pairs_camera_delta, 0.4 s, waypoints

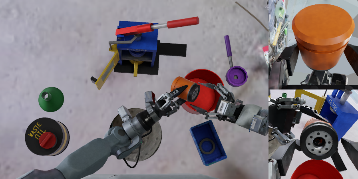R 201 16 1089, -80 -36 49, 31 -93 -18, 75. L 177 4 1108, 81 -58 -10, -36 -35 -86, 66. Camera 1329, 0 -19 -98

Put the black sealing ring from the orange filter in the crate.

R: position x=+2 y=+0 z=+3 rotation rx=+0.2 ry=+0.1 rz=-0.1 grip=-55 | L: position x=+0 y=+0 z=+0 grip=-41
